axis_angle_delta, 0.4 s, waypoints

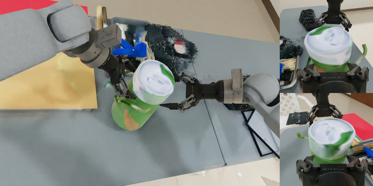R 427 -202 223, 28 75 -60, 94 -34 0, 93. L 452 -112 224, -15 -78 -60, -98 19 0, 93. Camera 145 196 811, 39 -44 -81, -19 -90 40

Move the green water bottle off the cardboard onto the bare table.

right position: -0.9 -0.2 -0.2; rotation: 0.86 -0.29 0.42 2.0; gripper: 8.7
left position: -1.2 -2.5 -0.2; rotation: -0.64 0.20 -0.74 2.2; gripper: 8.7
